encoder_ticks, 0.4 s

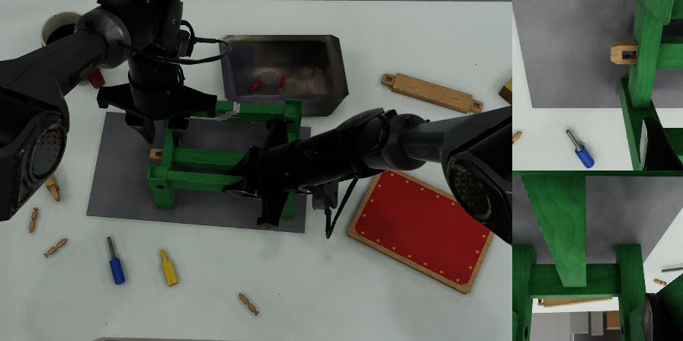R joints 30 143 -77 91 34 44, 336 59 89, 5 71 -71, -100 7 0, 14. L joints -20 137 -98 -1 65 -17, 389 153 130, -14 0 -99, -7 -100 1, 27. Camera -23 23 955, 40 1 -92, 2 -100 0
2391,3673,1177,3081,2437,2544,14,1823,3609,928,2041,2793,1855,27

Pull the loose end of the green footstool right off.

2391,3673,1177,3081,2437,2544,0,1824,3611,936,2047,2789,1852,28
